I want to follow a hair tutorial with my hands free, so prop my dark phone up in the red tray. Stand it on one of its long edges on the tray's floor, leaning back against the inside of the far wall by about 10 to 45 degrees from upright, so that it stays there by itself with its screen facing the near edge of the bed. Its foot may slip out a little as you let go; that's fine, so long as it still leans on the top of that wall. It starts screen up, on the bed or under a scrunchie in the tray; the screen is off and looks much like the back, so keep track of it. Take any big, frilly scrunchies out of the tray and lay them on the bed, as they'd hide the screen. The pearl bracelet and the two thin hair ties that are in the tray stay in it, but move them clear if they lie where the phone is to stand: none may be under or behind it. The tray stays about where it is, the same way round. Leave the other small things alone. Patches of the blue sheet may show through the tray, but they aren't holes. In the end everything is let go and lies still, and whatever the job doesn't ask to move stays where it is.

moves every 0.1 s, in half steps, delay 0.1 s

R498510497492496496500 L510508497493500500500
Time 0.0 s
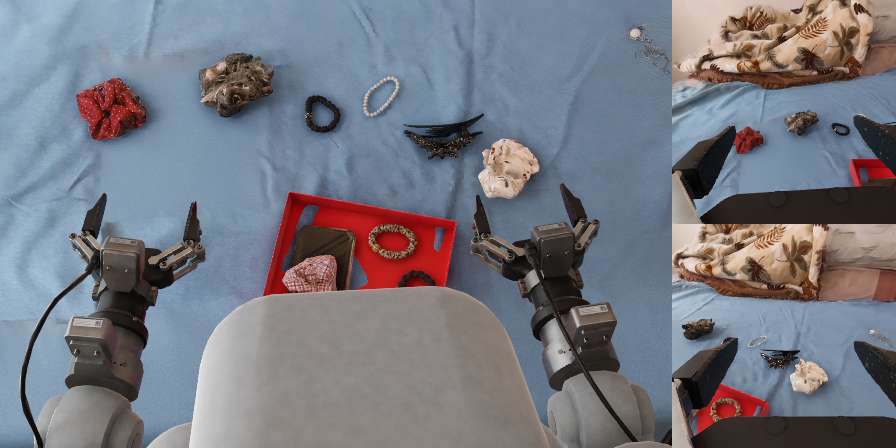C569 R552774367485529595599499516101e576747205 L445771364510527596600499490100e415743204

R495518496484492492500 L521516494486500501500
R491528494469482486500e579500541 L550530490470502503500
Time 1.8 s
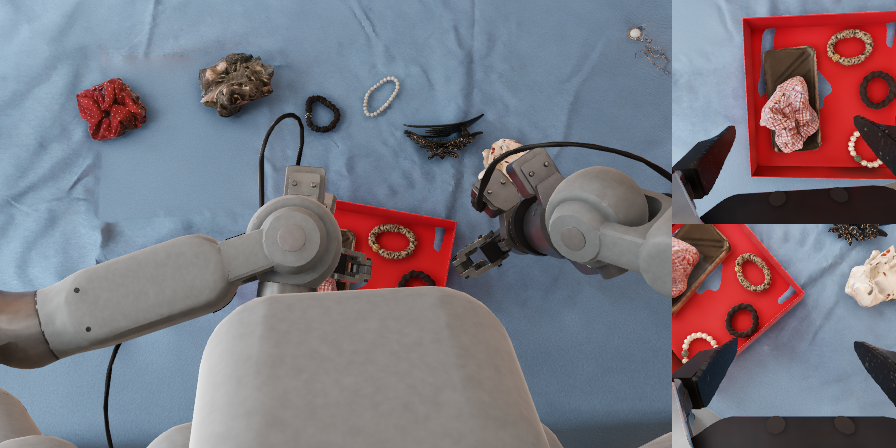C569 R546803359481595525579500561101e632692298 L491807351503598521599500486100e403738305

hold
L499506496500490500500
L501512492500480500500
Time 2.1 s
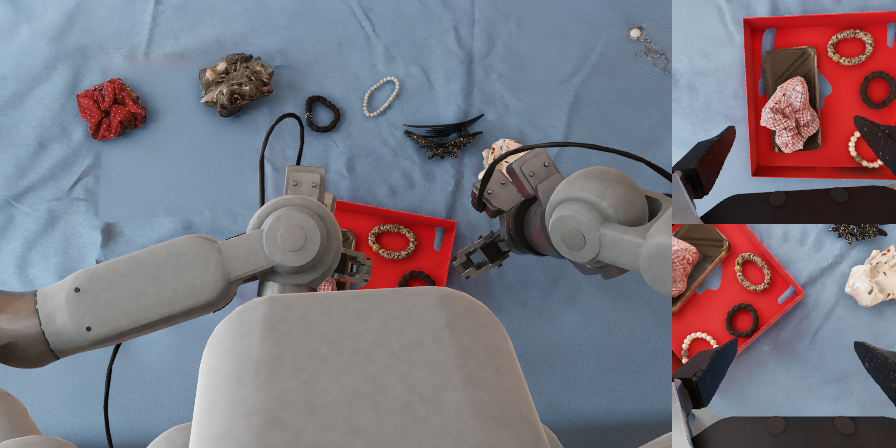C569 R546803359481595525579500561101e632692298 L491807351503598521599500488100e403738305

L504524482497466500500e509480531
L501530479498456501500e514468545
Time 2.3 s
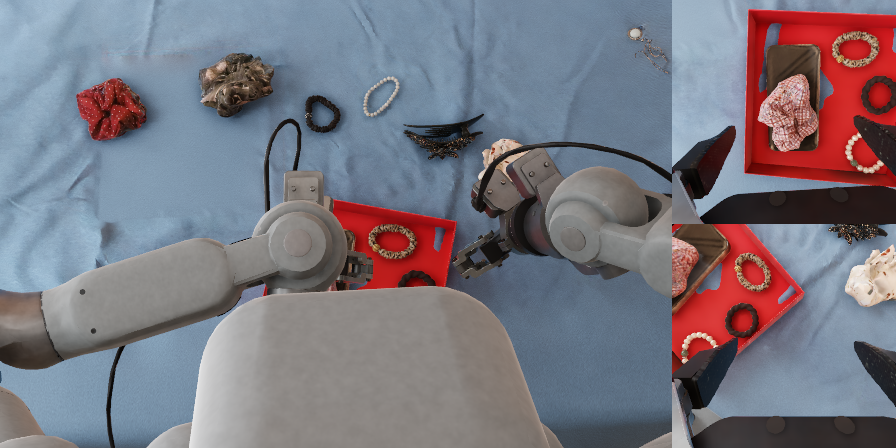C569 R546803359481595525579500561101e632692298 L491808350501598521600499499100e404737306

L499532486501462502500
L500532487501468502500
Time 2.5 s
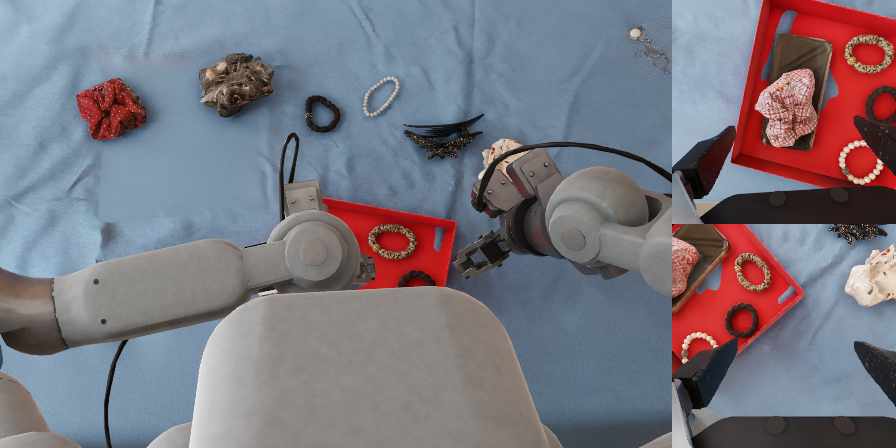C569 R546803359481595525579500561101e632692298 L492811348498598521599499515100e406735310

L498550494498478501500e513492518
L496564505498492501500e511494514
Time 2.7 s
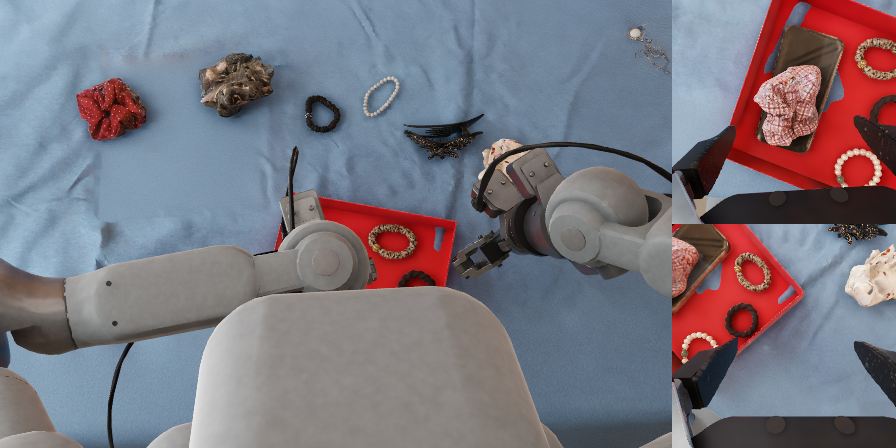C569 R546803359481595525580500561101e632692298 L492815347496598520597499526100e407735312

L490564513
L491560512
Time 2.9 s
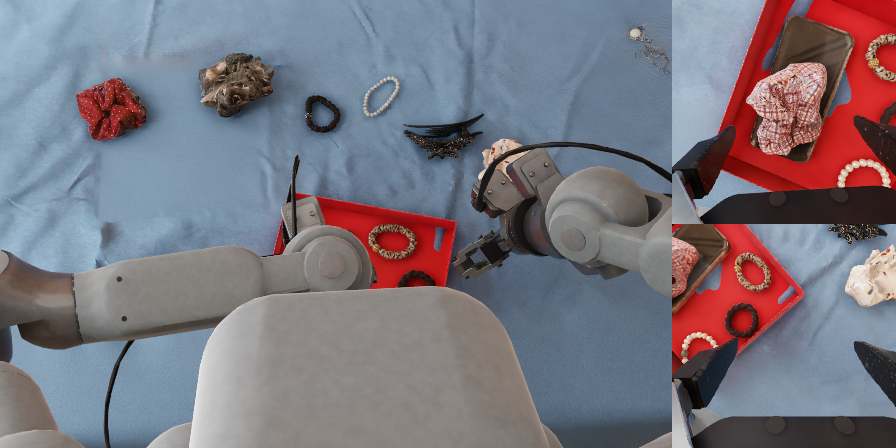C569 R546803359481595525580500561101e632692298 L492821348495598520596499528100e409735313

L496542505
L496528501e505486516
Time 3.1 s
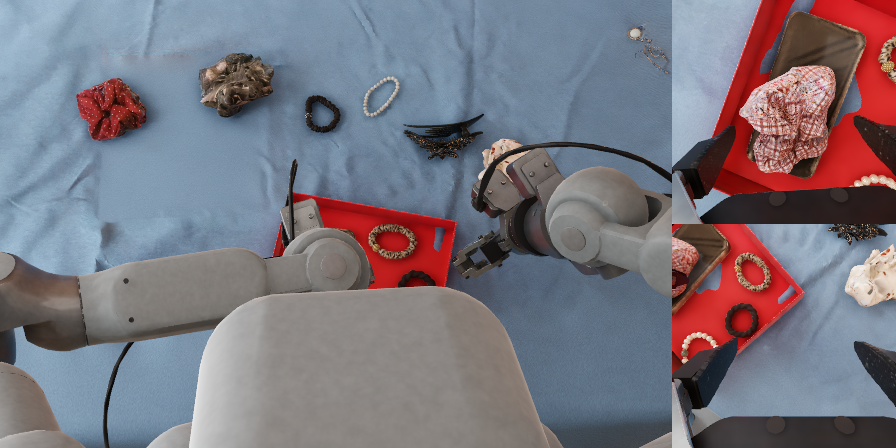C569 R546803359481595525580500561101e632692298 L491827349495598520596500528100e409735313

L500512500e502482519
L496502505
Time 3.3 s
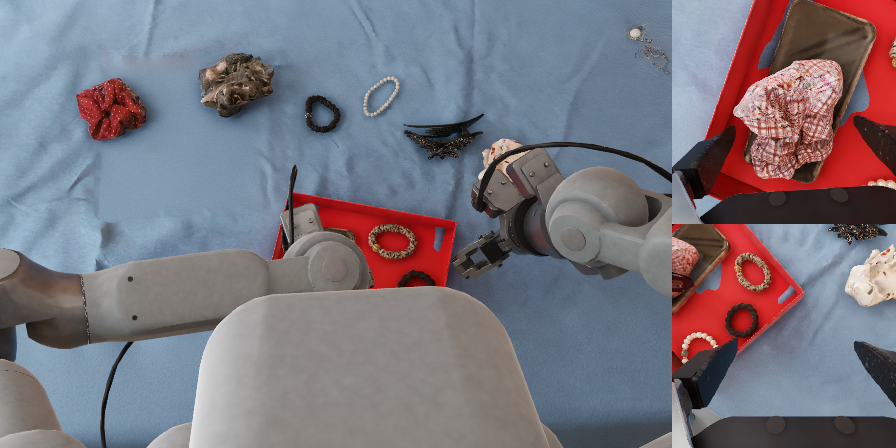C569 R546803359481595525580500561101e632692298 L491829349495598519596500528100e410735314

hold
hold
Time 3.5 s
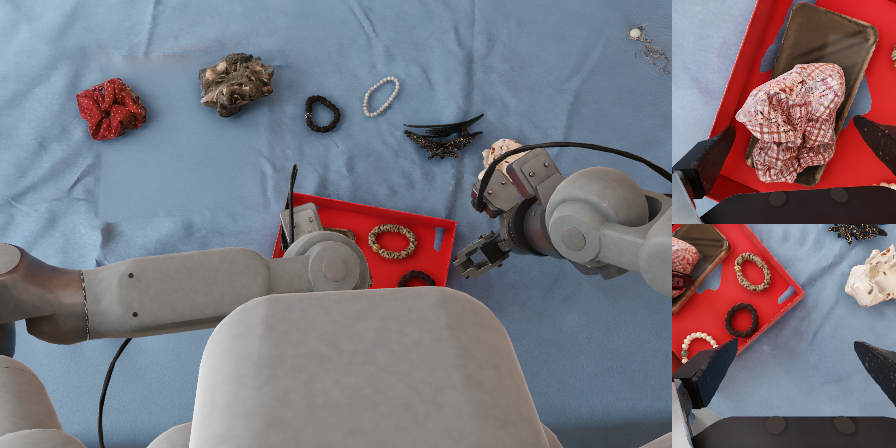C569 R546803359481595525580500561101e632692298 L491829349494598520596500528100e410734314

hold
L501500502502500499460
L501500502502500499460
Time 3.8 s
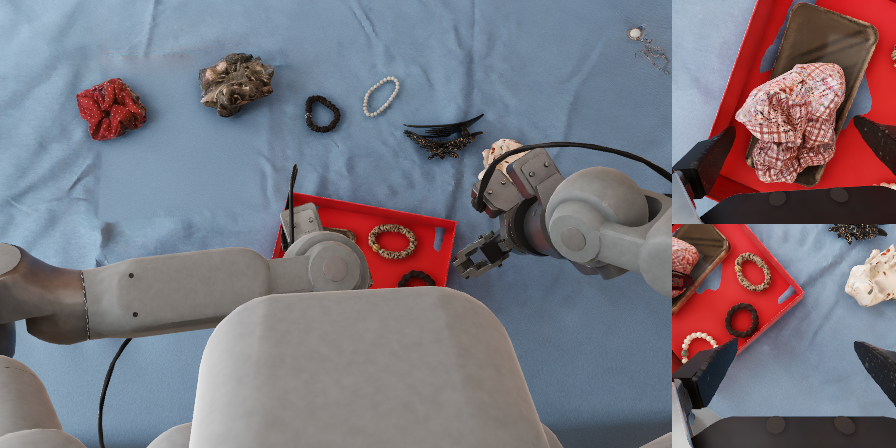C569 R546803359481595525580500561101e632692298 L491829349494598520596500528095e410734314

L499500498500500500460
L499500498500500500460
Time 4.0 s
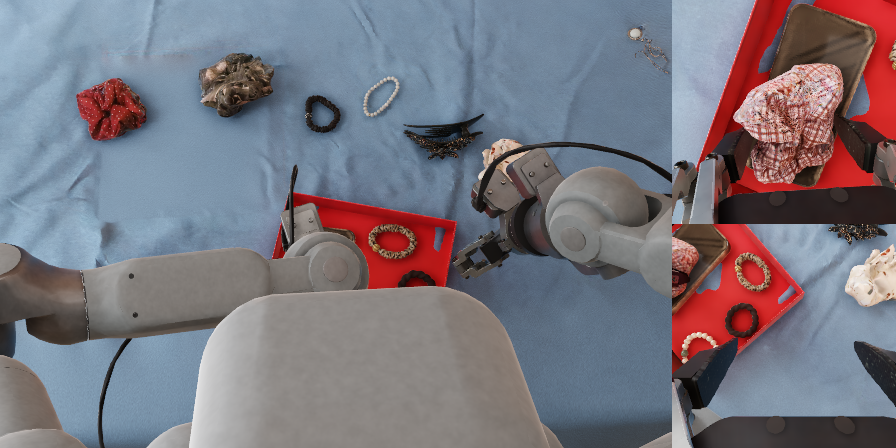C569 R546803359481595525580500561101e632692298 L491829349495598520596500528065e410734314

L499500498500500500460
L499500498500500500460
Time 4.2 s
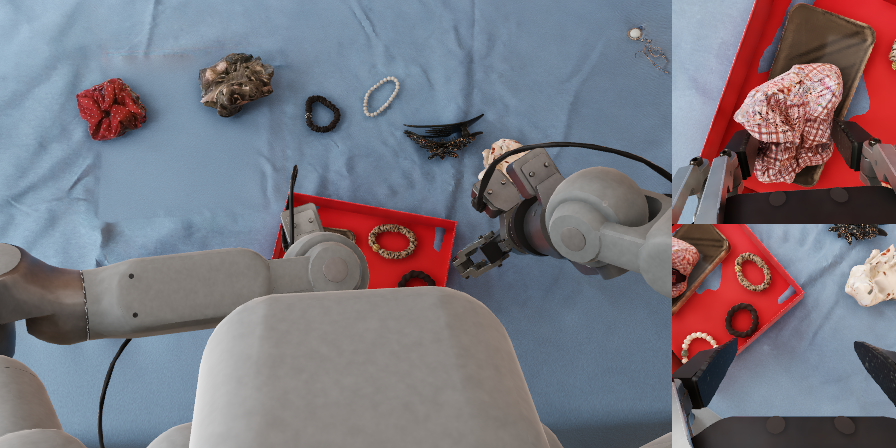C569 R546803359481595525580500561101e632692298 L491829349495598520596499528058e410734314

L498500501500500500460
L498500501500500500460
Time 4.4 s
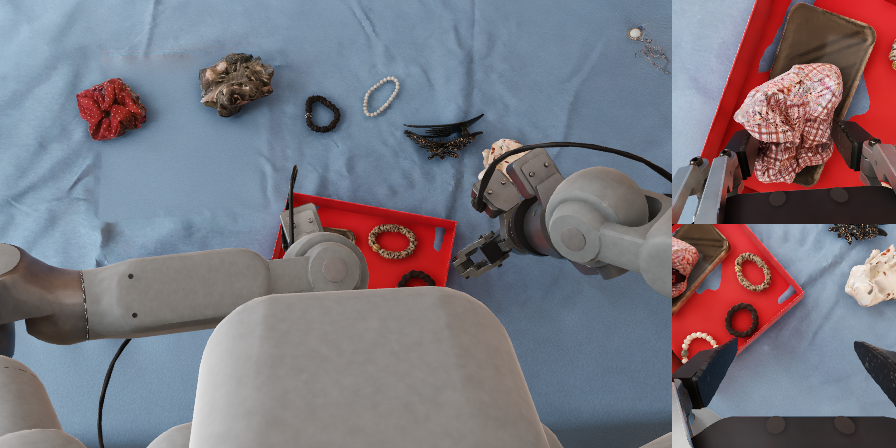C569 R546803359481595525580500561101e632692298 L491829349495598520596499528058e410734314

L500484500
L500466500
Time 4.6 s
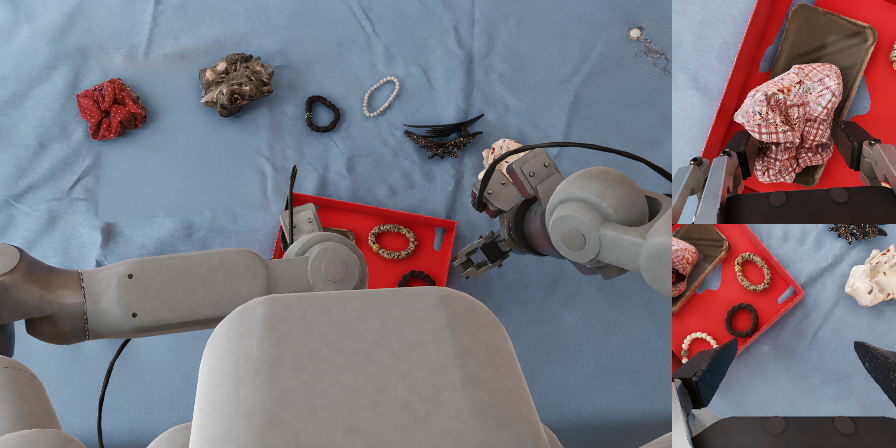C569 R546803359481595525580500561101e632692298 L491829349494598520596500528058e409733314

L502436503
L505416506e491448534
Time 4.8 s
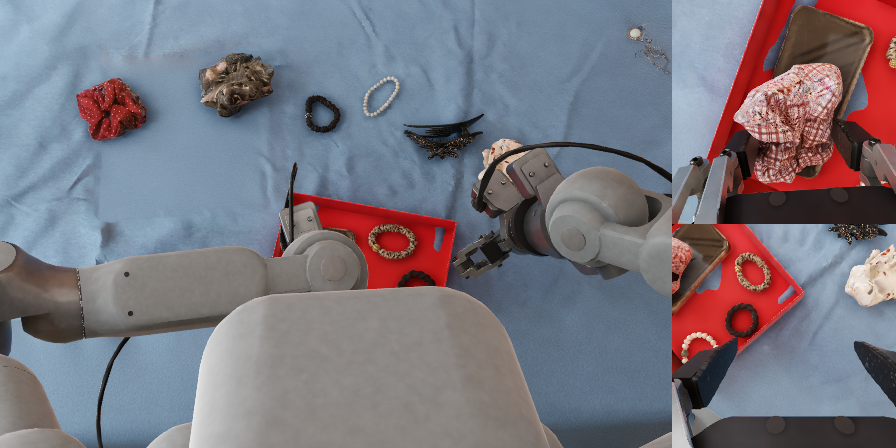C569 R546803359481595525580500561101e632692298 L490825348494598519596501528058e409732315

L506430508e495444539
L502454509
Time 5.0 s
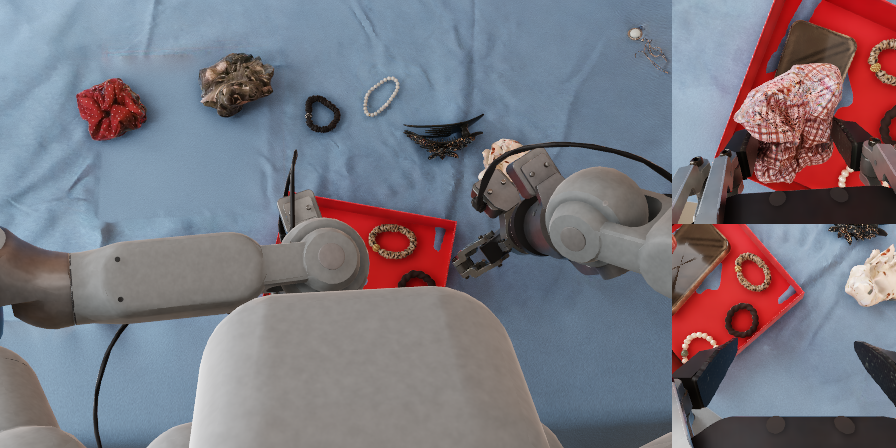C569 R546803359481595525580500561101e632692298 L491817349495598519596499528058e408727318

L498482501
L500494500e502488509
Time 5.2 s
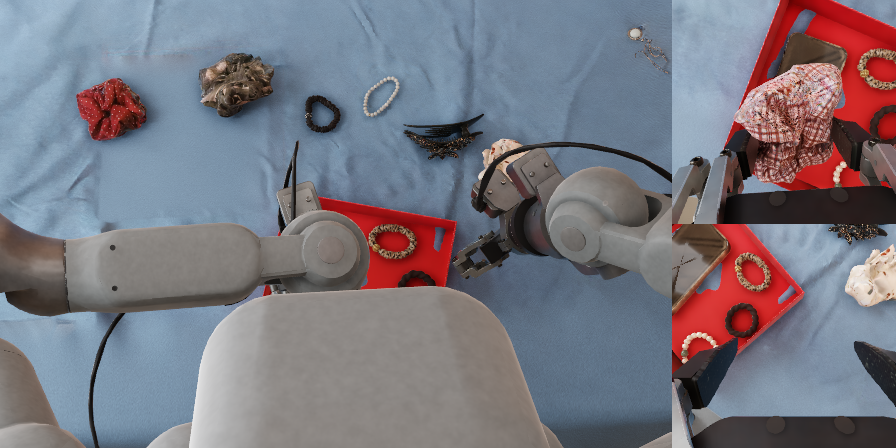C569 R546803359481595525580500561101e632692298 L491814349495598520596500528058e407724320

Le502490509
hold
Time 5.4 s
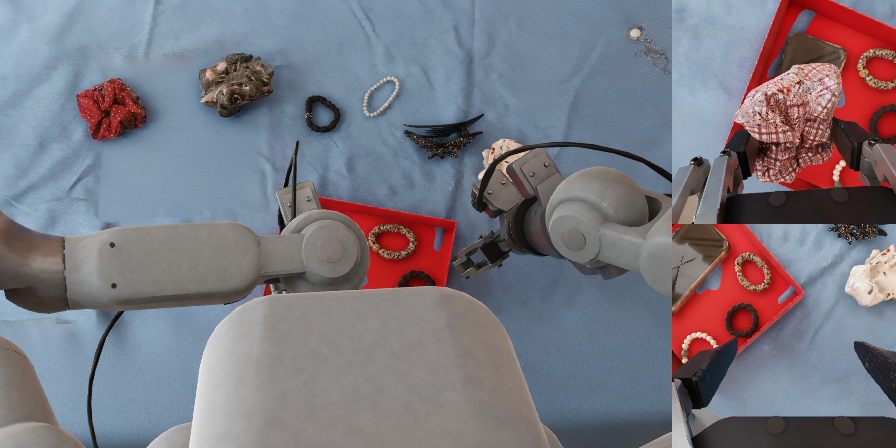C569 R546803359481595525580500561101e632692298 L491813349495598520596500528058e407723321

hold
hold
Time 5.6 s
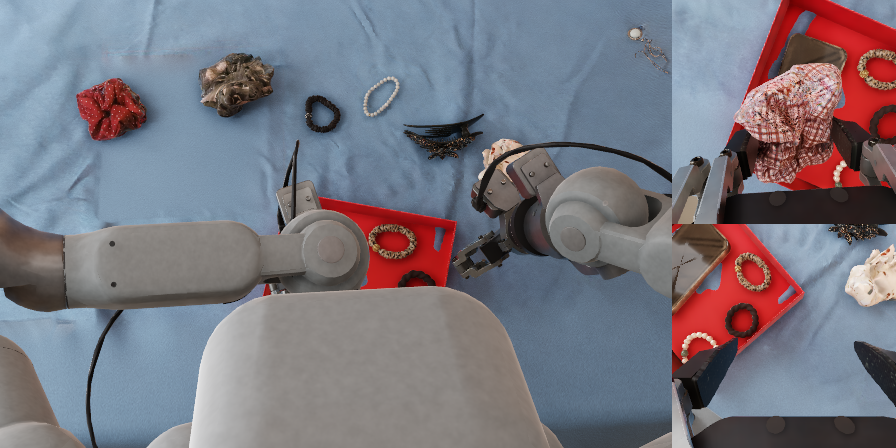C569 R546803359481595525580500561101e632692298 L491813349494598520596500528058e407723321

R500500500500500500460 L484498502500504500490
R500500500500500500460 L467498503500506500490
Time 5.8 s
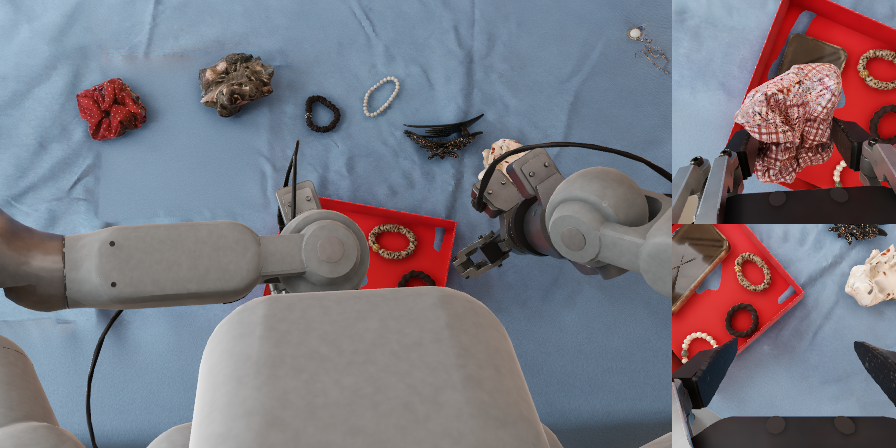C569 R546803359481595525580500561096e632692298 L490813349495598520596499527058e406722321

R500500500500500500460 L422500507501512502490e431450479
R500500500500500500460e495476514 L392500507500520500490e406434459
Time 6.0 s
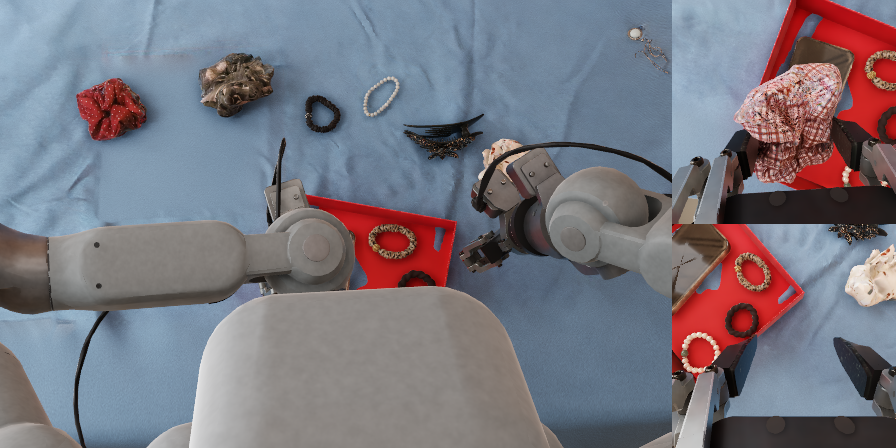C569 R546803359481595525580500561066e632692298 L486813350496598520597499524058e402720319

R486506505500498500460e485476534 L366500512500522503490
R472510509499496498460 L367498511501524502490
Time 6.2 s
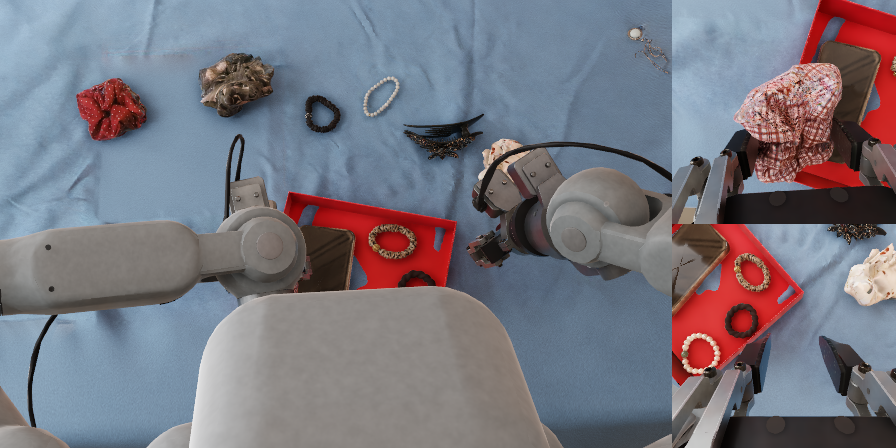C569 R545803359481595525580500561039e632690299 L474813351498598520599499516058e392713314

R440524520496494498469 L384512506501520502490
R415536530496492495483 L400526504498516501490
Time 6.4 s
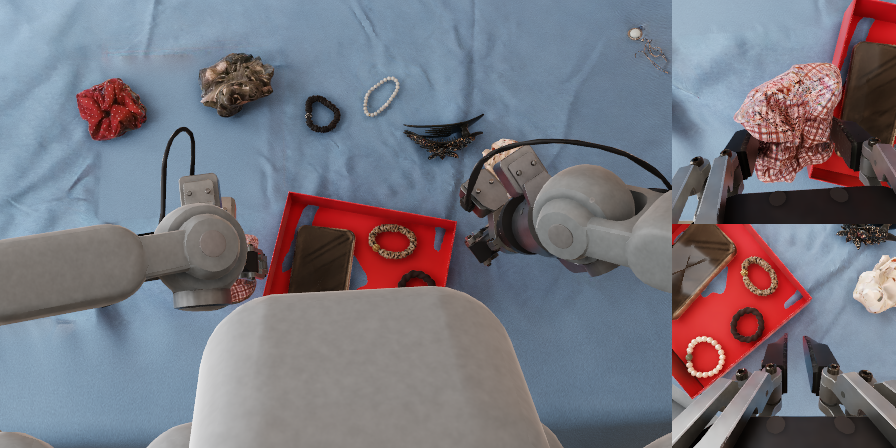C569 R541805360481595523578501562010e628691305 L461813352499598521600499507058e382707306

R412536529496492495500e417506606 L437552500498510501490
R423534528498492497500e419496592 L458570504e497530480
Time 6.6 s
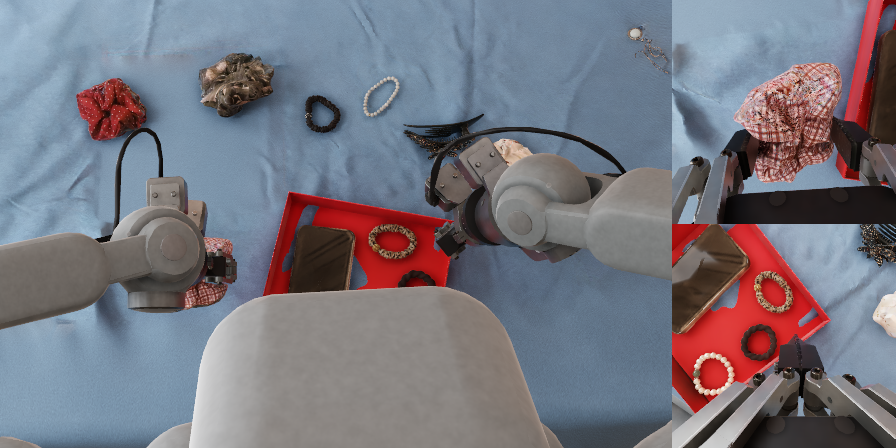C569 R531808362481596521576501565000e621693315 L453817352501598521600499501058e378705301

R458524527499494496500 L485574494e508542491
R479516519 L495566496
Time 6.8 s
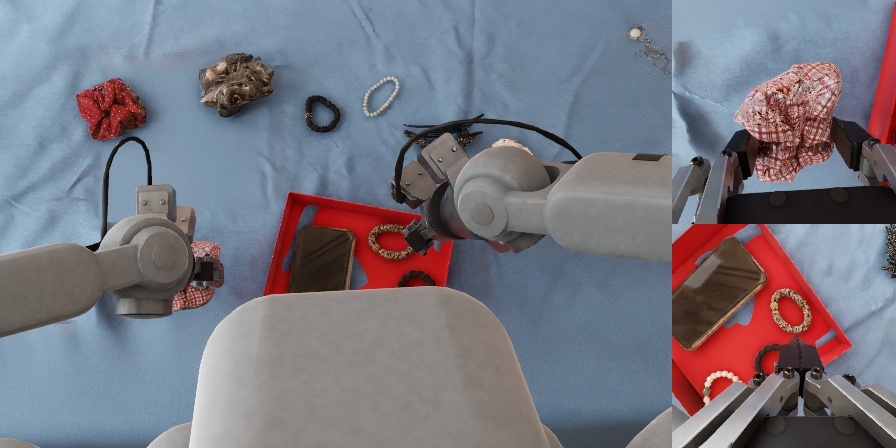C569 R523811365481596519574501567000e614693323 L449824352500598521600500500058e378707299

R496508511 L501542502
R501504504e475460527 L497528500
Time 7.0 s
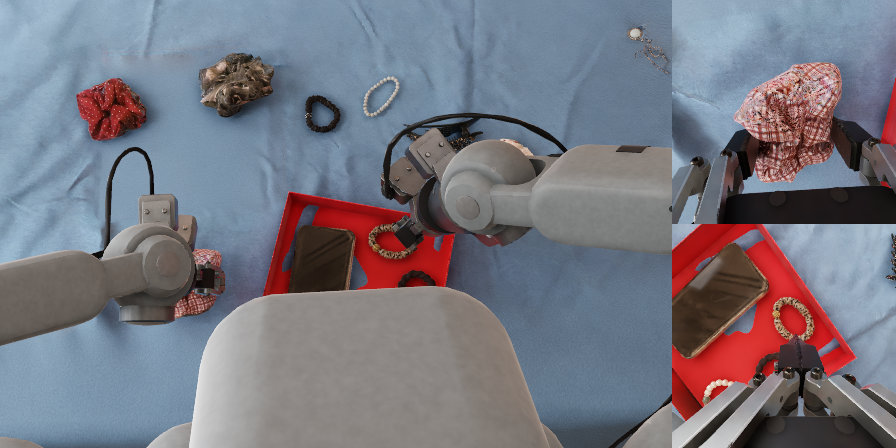C569 R521812366482596519574501567000e611693326 L449830352500598521600500501058e379710299

R504500505e478458524 L499516498
R512498509 L499508498
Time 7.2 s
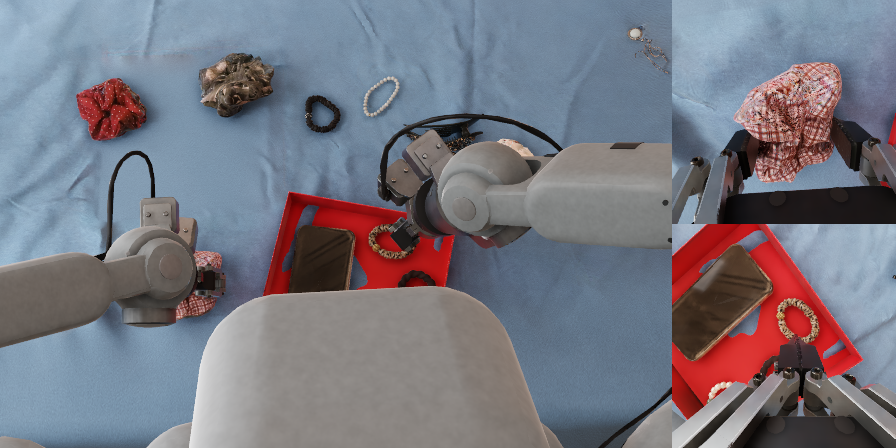C569 R520813366481596519574502567000e609691327 L449832352500598521600500501057e379711299

R509500506
R506502505
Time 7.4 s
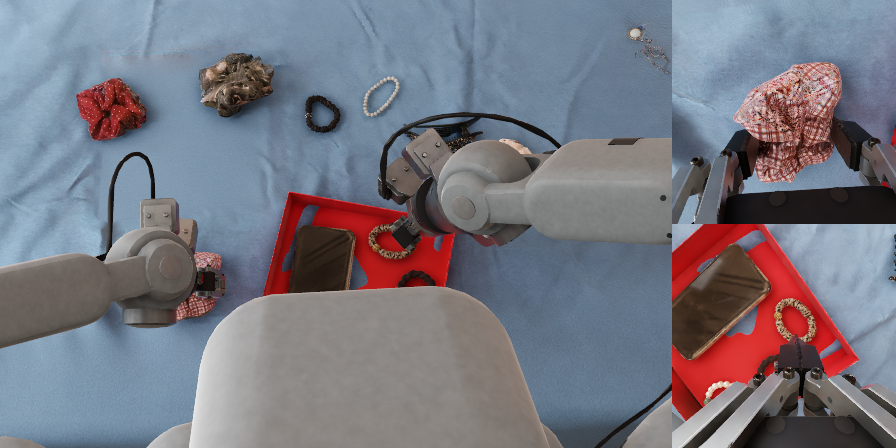C569 R520813366482597519574501567000e609689328 L449832352500598521600500501057e380712300

R505500504
hold
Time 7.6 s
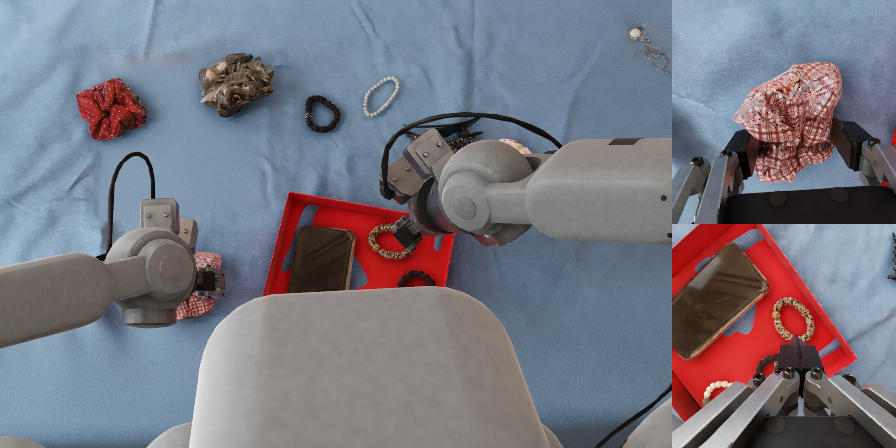C569 R521813366482597519574501567000e609689328 L449832352500598521600500501057e380712300

hold
hold
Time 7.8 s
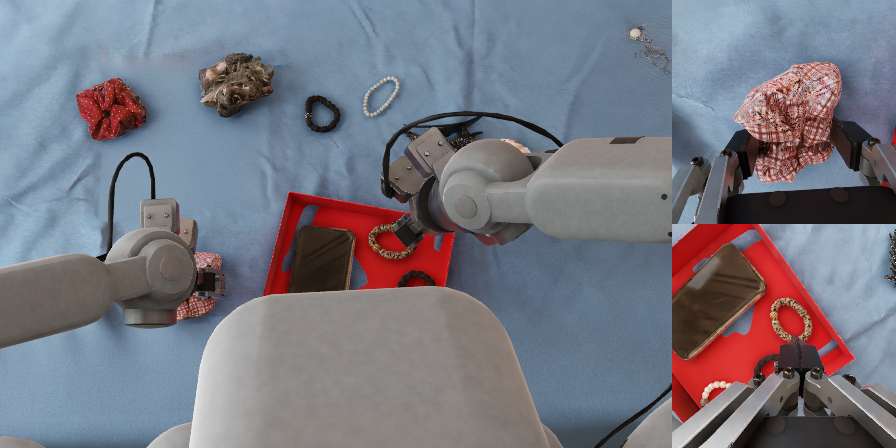C569 R521813367482597519574500567000e609689328 L449832352500598521600500501057e380712300

hold
R495516504 L500498500500500500540
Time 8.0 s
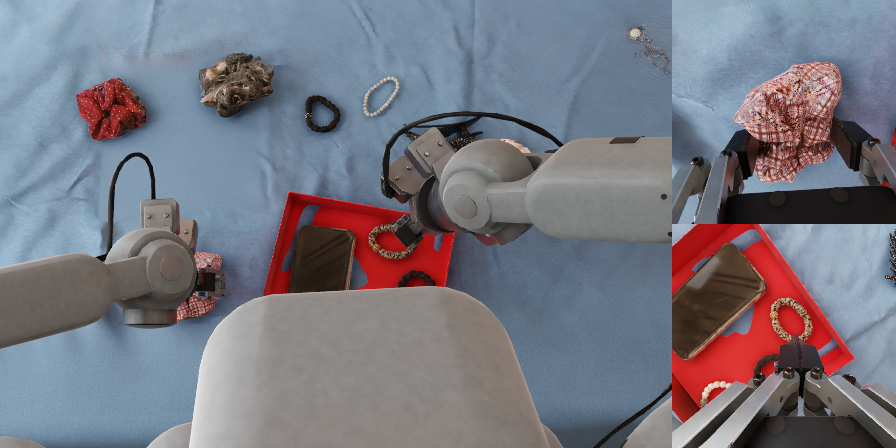C569 R521813367482597519574500567000e608689328 L449832352500598521600500501057e380712300

R490530507 L500496500500500500540
R492550509e462512526 L500480497500500500538
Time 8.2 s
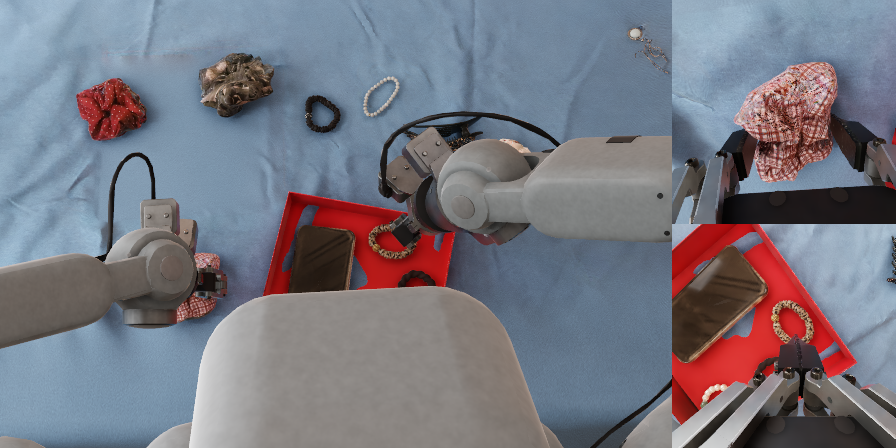C569 R520814367482596519574501567000e607689329 L449832352500598521600500501072e380712300

R492562509e456514528 L500462493500500500518
R500558507 L500440493500500500505
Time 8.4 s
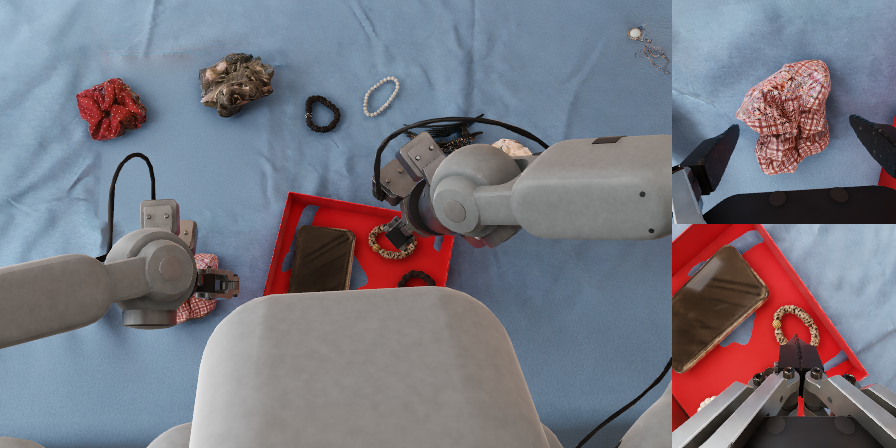C569 R518819368481596519574501567000e603691332 L449830351500598520600500501097e379711299

R504550505 L502426493
R502542496 L511422494
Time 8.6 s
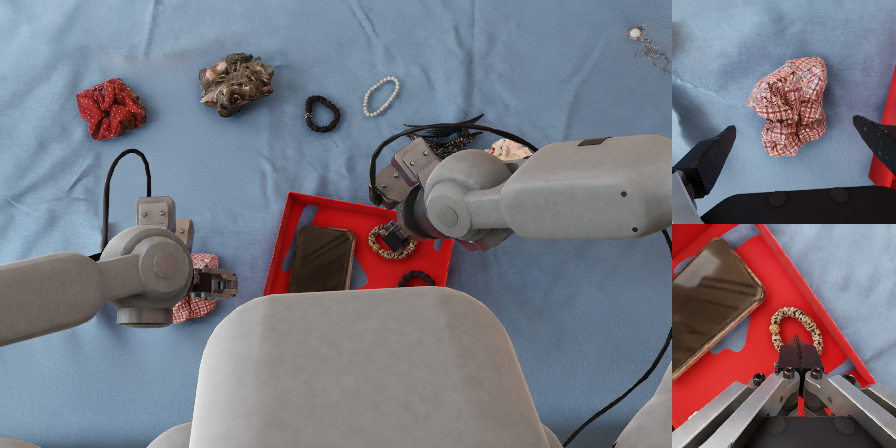C569 R518825369482596519574501567000e600693334 L448825350499598520600501501100e377708298

R500536490 L515424493503502498500
R491522472e485508507 L541450501506506498500e503506500
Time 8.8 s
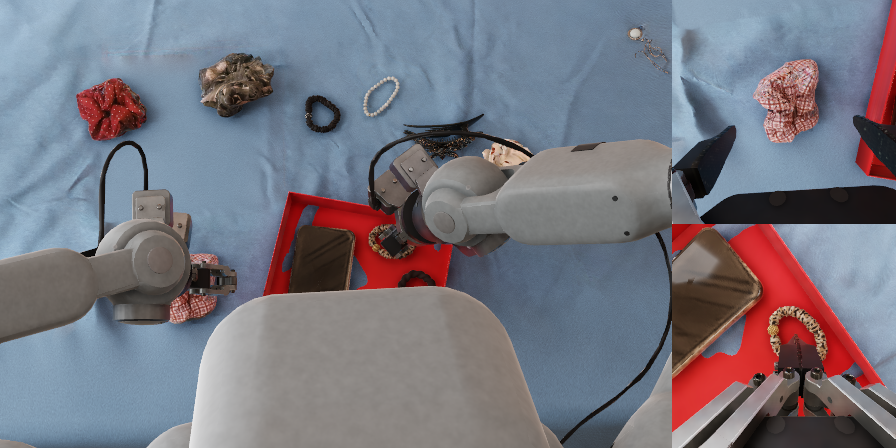C569 R518828369482596519574500567000e599695334 L449817349500598520600500501100e376706297

R482510456e486504508 L563476507506506498500e520528520
R474504447 L582498503505506496500
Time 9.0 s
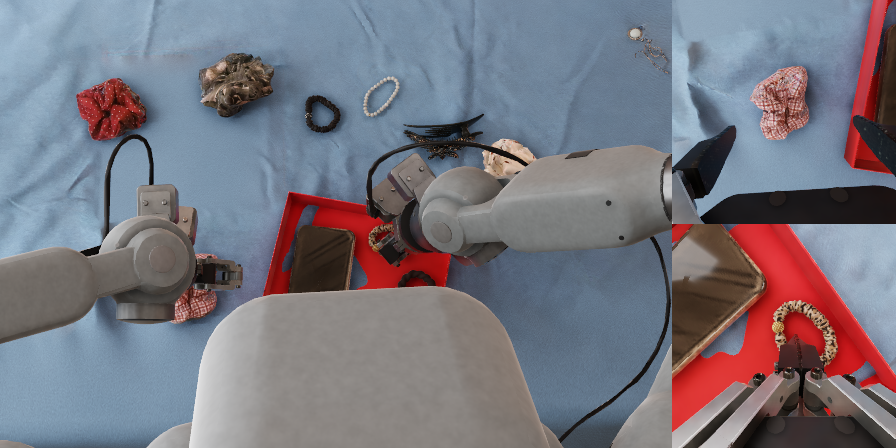C569 R517830366482596520575500567000e598696335 L453813349500597522600500499100e376706297

R474502449 L579504508506506498500
R485488464 L577506509506508498500
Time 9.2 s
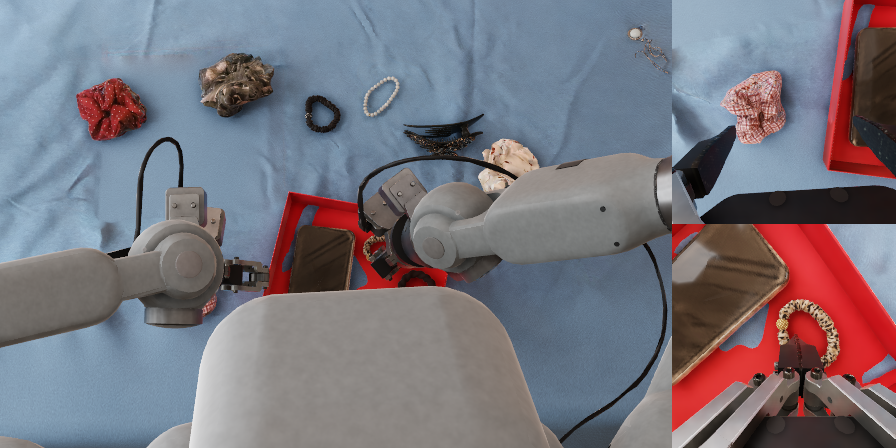C569 R514830361482596520574500567000e597696335 L462813350502597524600499497100e380710301

R492470483 L574508509506508498500
R508436504501496502500 L573510507504506499500
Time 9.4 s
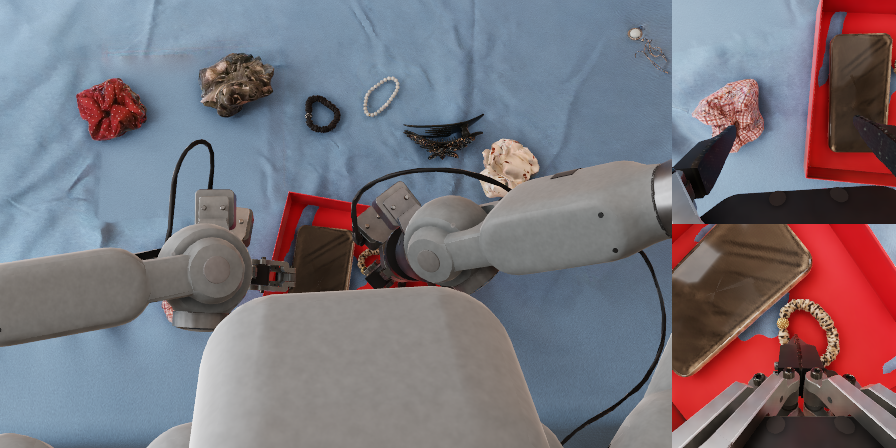C569 R513829357482597519574501567000e597696335 L470814351503596527600498494100e385714306

R517410509501494502500 L574510504504506499500
R549408521505486504500 L573510507506506498500e549542525
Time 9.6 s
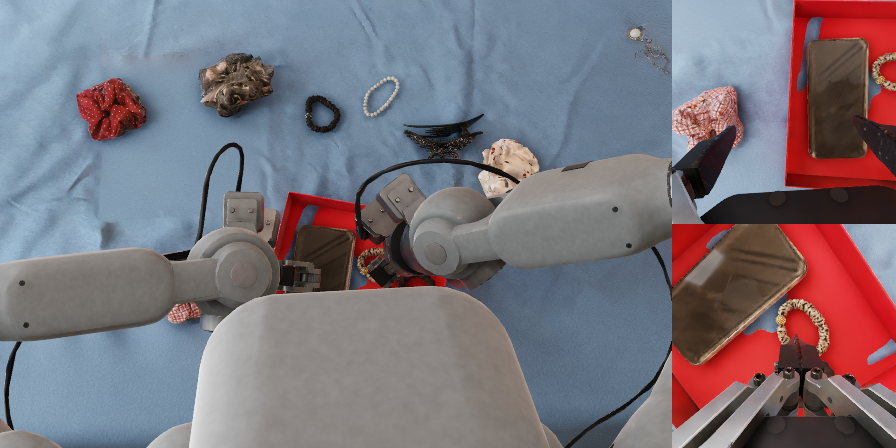C569 R515822358482597518573501568000e600691334 L478814352504596528600498492100e390717310

R575414529507476510500 L572510505504506499500e551540521
R601424531508476507500 L556508505503504498500
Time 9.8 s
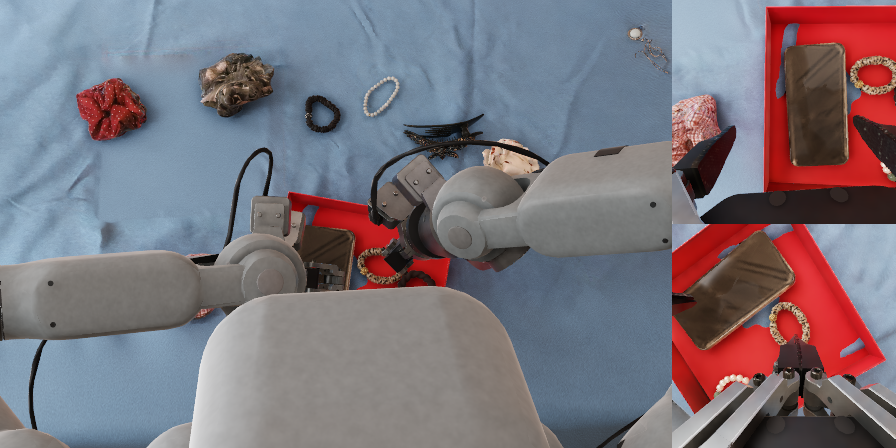C569 R520813360478596519567501574000e608684329 L485816352505595530599498489100e395721312

R603424532508476507500 L540502507
R585434529506480508500 L516502505
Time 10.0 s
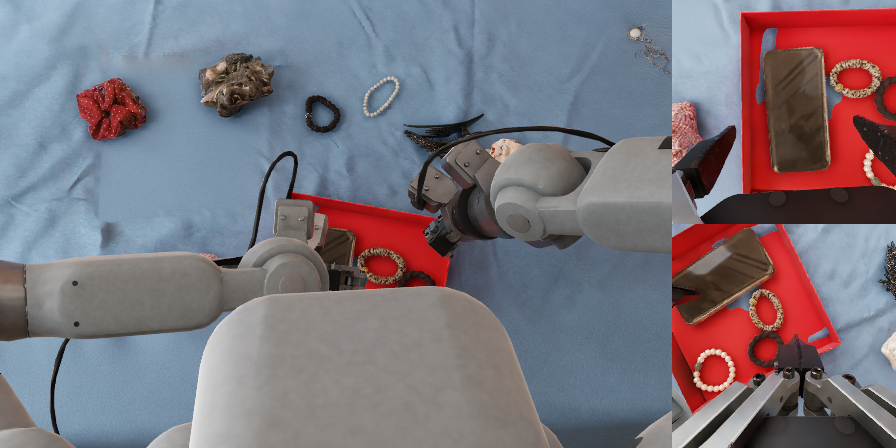C569 R530805363473594519560501580000e617677320 L491816352507595531599497488100e399724314

R577446529506484505500e538448444 L505498504
R551464521504490502500e516458468 L498498504
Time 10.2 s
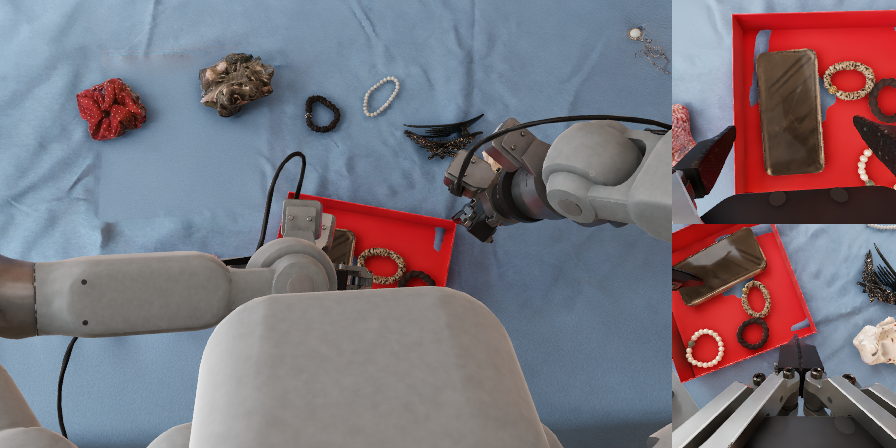C569 R538799365469593518553501585000e623672313 L493817353507595531599497487100e400724315

R538476517503496500500 Le500488510
R518490507 Le500488510
